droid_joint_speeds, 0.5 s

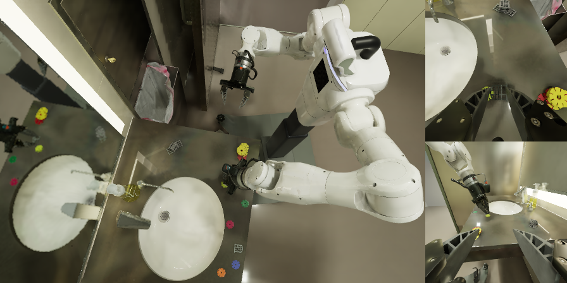R joints -101 -68 97 -128 10 33 68, 353 -16 142, 35 90 -26, 93 -37 0, 58. L joints 110 43 -82 -121 -111 20 -6, 401 262 48, 35 -24 -91, -51 -86 3, 32. Camera 479 437 1071, -3 -31 -95, -100 10 0

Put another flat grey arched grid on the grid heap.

[0.00, 0.00, 0.00, 0.00, 0.00, 0.00, 0.00, 0.32, 0.52, 0.22, -0.54, 0.35, -0.24, 0.05, 0.04, 0.68]
